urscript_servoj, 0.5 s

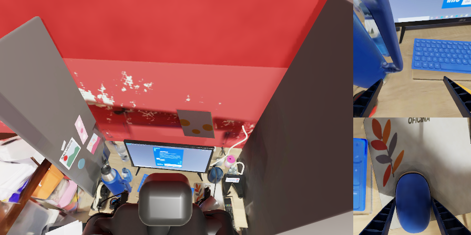R joints 15 -38 27 -132 177 -83 139, 201 -247 27, 28 -10 -96, -19 -98 5, 60. L joints 45 37 -23 -139 -22 26 51, 234 214 114, 80 -13 -59, -16 -99 0, 101. Camera -88 -57 1255, 65 -1 -76, -1 -100 1
servoj([0.2600, -0.6618, 0.4756, -2.3125, 3.0812, -1.4563, 2.4316]) # right
rq_move(103) # right
servoj([0.7941, 0.6487, -0.3938, -2.4267, -0.3889, 0.4585, 0.8836]) # left
rq_move(0) # left

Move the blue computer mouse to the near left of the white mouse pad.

servoj([0.2756, -0.6526, 0.4815, -2.2909, 3.1034, -1.4262, 2.4329]) # right
rq_move(206) # right
